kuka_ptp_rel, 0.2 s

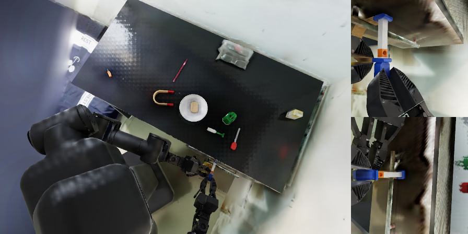R joints 35 -37 5 -138 -16 38 12, 316 -157 -103, 62 48 -62, 62 -79 1, 18. L joints 4 17 -48 -107 2 26 -2, 332 -131 -149, 56 -69 -46, -79 -62 -2, 6. Camera 228 19 808, 11 19 -98, 87 -49 0

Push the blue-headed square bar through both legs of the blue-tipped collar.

R: PTP_REL {A1 0.01, A2 0.06, A3 0.14, A4 0.43, A5 0.15, A6 -0.46, A7 0.03}
R: GRIP(0.0)
L: PTP_REL {A1 -0.01, A2 0.01, A3 0.01, A4 0.67, A5 0.00, A6 -0.66, A7 -0.02}
L: GRIP(0.0)
